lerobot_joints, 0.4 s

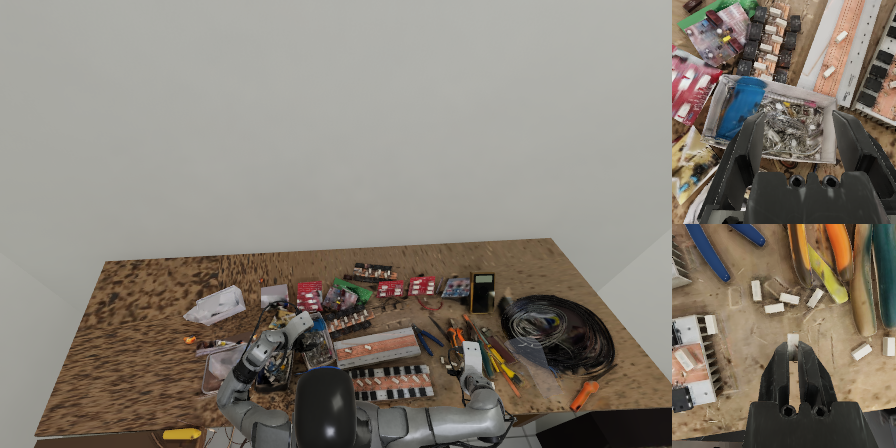R joints 13 -103 44 5 106 5 13, 177 -404 67, 48 -9 -87, -18 -98 0, 8. L joints -41 53 -17 -27 -46 75 -35, 286 65 155, 34 -65 -67, -88 -48 2, 54. Camera -129 -13 1134, 68 -2 -74, -5 -100 -2
{"right_j1.pos": 13.3, "right_j2.pos": -102.9, "right_j3.pos": 43.9, "right_j4.pos": 4.7, "right_j5.pos": 105.7, "right_j6.pos": 5.0, "right_j7.pos": 13.4, "right_grip.pos": 9, "left_j1.pos": -40.8, "left_j2.pos": 53.1, "left_j3.pos": -17.5, "left_j4.pos": -27.3, "left_j5.pos": -45.6, "left_j6.pos": 74.6, "left_j7.pos": -35.0, "left_grip.pos": 64}

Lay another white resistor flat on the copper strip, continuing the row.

{"right_j1.pos": 4.2, "right_j2.pos": -100.2, "right_j3.pos": 39.4, "right_j4.pos": -1.9, "right_j5.pos": 94.6, "right_j6.pos": 14.0, "right_j7.pos": 11.0, "right_grip.pos": 0, "left_j1.pos": -40.8, "left_j2.pos": 53.1, "left_j3.pos": -17.5, "left_j4.pos": -27.3, "left_j5.pos": -45.6, "left_j6.pos": 74.6, "left_j7.pos": -35.0, "left_grip.pos": 66}
